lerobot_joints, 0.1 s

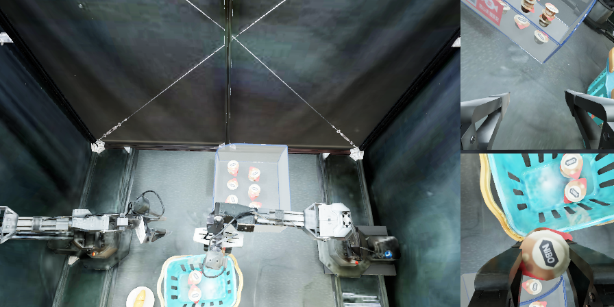R joints -3 24 -28 22 92 -85, -56 14 199, -36 2 -93, 10 99 -2, 31. L joints 11 -47 78 6 2 -36, 49 215 115, 15 -83 -53, -79 -42 43, 62. Camera -221 -13 1238, 46 0 -89, 3 -100 1
{"right_j1.pos": -3.3, "right_j2.pos": 24.4, "right_j3.pos": -28.3, "right_j4.pos": 21.8, "right_j5.pos": 92.2, "right_j6.pos": -85.1, "right_grip.pos": 49, "left_j1.pos": 11.2, "left_j2.pos": -47.4, "left_j3.pos": 77.8, "left_j4.pos": 5.8, "left_j5.pos": 1.7, "left_j6.pos": -36.4, "left_grip.pos": 100}

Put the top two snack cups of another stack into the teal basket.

{"right_j1.pos": 5.5, "right_j2.pos": 31.7, "right_j3.pos": -37.7, "right_j4.pos": 20.6, "right_j5.pos": 93.7, "right_j6.pos": -84.2, "right_grip.pos": 39, "left_j1.pos": 11.2, "left_j2.pos": -47.4, "left_j3.pos": 77.8, "left_j4.pos": 5.8, "left_j5.pos": 1.7, "left_j6.pos": -36.4, "left_grip.pos": 100}
